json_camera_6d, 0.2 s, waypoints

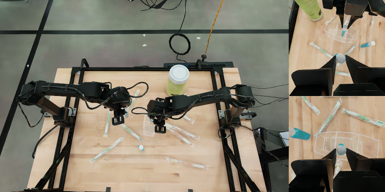R 55 123 975, -38 36 85, 5 -91 40, 22. L -97 68 899, 42 33 85, 12 90 -41, 22. Camera 1035, -2 -42 -91
{"right": {"position": [0.055, 0.123, 0.975], "rotation": [-0.924, -0.193, -0.329, 0.047, -0.913, 0.404], "gripper": 0.022}, "left": {"position": [-0.097, 0.068, 0.899], "rotation": [0.901, -0.277, -0.334, 0.124, 0.902, -0.414], "gripper": 0.022}}

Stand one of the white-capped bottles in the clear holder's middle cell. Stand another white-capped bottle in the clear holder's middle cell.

{"right": {"position": [0.055, 0.122, 0.975], "rotation": [-0.924, -0.194, -0.329, 0.047, -0.913, 0.404], "gripper": 0.034}, "left": {"position": [-0.097, 0.068, 0.899], "rotation": [0.901, -0.278, -0.334, 0.124, 0.901, -0.415], "gripper": 0.000}}
